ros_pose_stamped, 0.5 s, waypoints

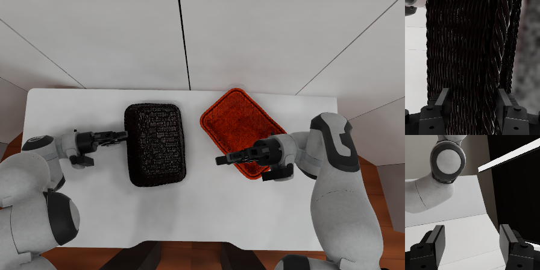R 465 -109 356, -21 87 44, 11 -43 90, 47. L 553 233 86, 22 -98 -2, -4 1 -100, 39. Camera 403 -46 1101, 16 0 -99, 4 -100 0
right_pose: {position: {x: 0.4653, y: -0.1086, z: 0.3560}, orientation: {x: 0.061, y: -0.524, z: -0.843, w: 0.105}}
right_gripper: {position: 0.0473}
left_pose: {position: {x: 0.5527, y: 0.2331, z: 0.0862}, orientation: {x: -0.093, y: 0.708, z: -0.697, w: 0.062}}
left_gripper: {position: 0.0387}

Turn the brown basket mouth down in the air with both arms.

left_pose: {position: {x: 0.5458, y: 0.2264, z: 0.0557}, orientation: {x: -0.074, y: 0.827, z: -0.556, w: 0.044}}
left_gripper: {position: 0.0679}
